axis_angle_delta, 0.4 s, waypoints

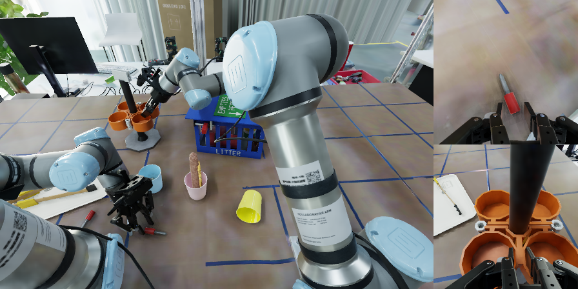R 599 234 150, 11 66 -75, 99 -17 1, 22. L 177 183 25, -37 -31 -88, -83 53 17, 32. Camera -144 -25 651, 73 -3 -68, -6 -100 -2

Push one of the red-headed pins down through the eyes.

right position: 0.0 0.0 0.0; rotation: 0.90 0.37 0.24 0.7; gripper: 0.0
left position: 0.0 -0.1 -0.2; rotation: -0.36 -0.18 -0.92 0.2; gripper: 0.0
